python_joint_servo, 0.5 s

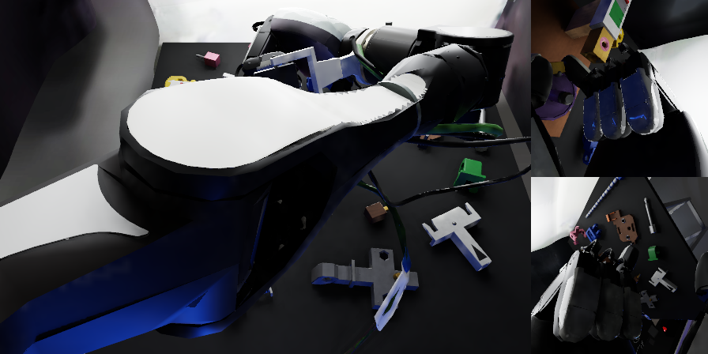R joints 5 -30 63 -132 47 16, 438 -319 183, 0 0 -100, -56 -83 0, 61, tips 39 115 69, 42 29 76, 23 74 4, 38 72 -9, 49 71 -26. L joints 17 -136 136 75 84 14, 484 48 64, -18 35 -92, 89 45 -1, 11, tips 35 -90 71, 34 -52 73, 17 -76 7, 31 -76 -4, 42 -80 -24. Camera 138 46 463, 56 0 -83, -4 -100 -3
right.servo_j([0.087, -0.526, 1.092, -2.305, 0.818, 0.284])
right.gripper.move(0.061)
right.move_thumb(0.039, 0.115, 0.069)
right.move_index(0.042, 0.029, 0.076)
right.move_middle(0.023, 0.074, 0.004)
right.move_ring(0.038, 0.072, -0.009)
right.move_little(0.049, 0.071, -0.026)
left.servo_j([0.296, -2.375, 2.370, 1.309, 1.468, 0.249])
left.gripper.move(0.011)
left.move_thumb(0.035, -0.090, 0.071)
left.move_index(0.034, -0.052, 0.073)
left.move_middle(0.017, -0.076, 0.007)
left.move_ring(0.031, -0.076, -0.004)
left.move_little(0.042, -0.080, -0.024)

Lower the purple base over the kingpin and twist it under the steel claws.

right.gripper.move(0.066)
right.move_index(0.042, 0.030, 0.076)
left.servo_j([0.322, -2.411, 2.440, 1.311, 1.425, 0.222])
left.gripper.move(0.000)
